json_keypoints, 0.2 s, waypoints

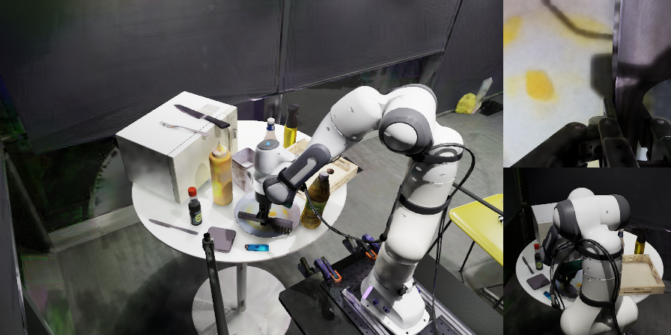R 402 223 38, 0 0 -100, -68 74 0, 19. Camera -372 732 1031, 67 -39 -63, -50 -86 0
{"arm": {"points": [401.7, 222.2, 157.6, 414.8, 208.1, 37.5, 388.3, 236.9, 37.6]}}

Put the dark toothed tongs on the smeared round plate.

{"arm": {"points": [401.7, 222.2, 157.5, 418.6, 203.8, 37.5, 384.3, 241.1, 37.6]}}
